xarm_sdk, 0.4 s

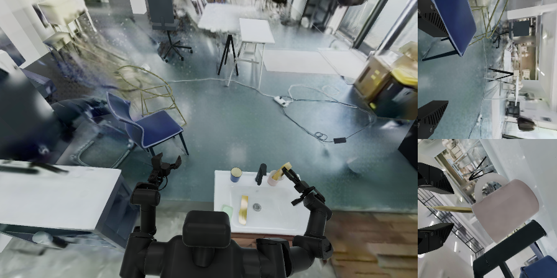R 578 -525 128, 89 46 -1, -37 73 57, 55. L 591 235 218, 95 -15 -27, -15 -99 1, 108. Camera -101 -2 1152, 67 0 -75, 4 -100 3
right.set_servo_cartesian([578.1, -525.2, 127.7, 91.4, 55.0, 118.4])
right.set_gripper_position(436)
left.set_servo_cartesian([590.9, 234.8, 218.1, 177.3, -74.4, -6.1])
left.set_gripper_position(850)

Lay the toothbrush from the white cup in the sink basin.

right.set_servo_cartesian([585.7, -521.7, 128.0, 91.4, 55.1, 118.4])
right.set_gripper_position(5)
